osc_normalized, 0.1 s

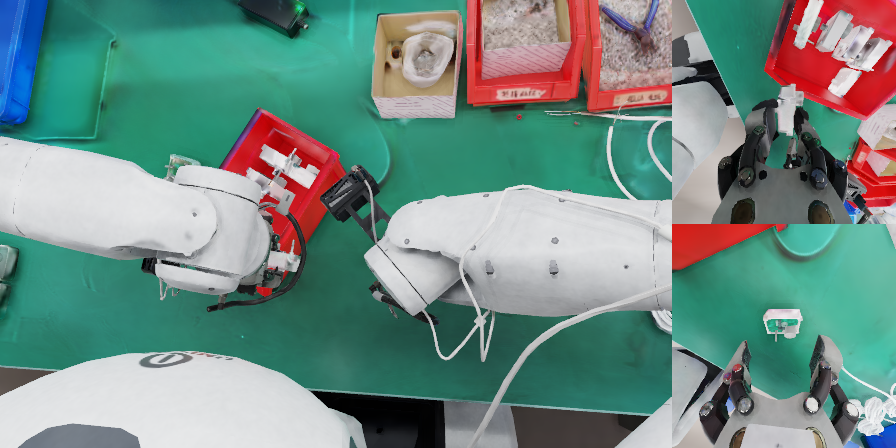R 288 -113 96, 22 21 -95, 68 -74 -1, 88. L 252 61 180, 5 17 -98, 99 -14 3, 21. Camera 151 -200 850, 21 24 -95, 5 -97 -23

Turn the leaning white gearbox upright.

[0.003, 0.001, -0.017, 0.000, 0.000, 0.000, -0.46, 0.087, 0.031, 0.010, -0.049, -0.044, -0.090, 1.00]
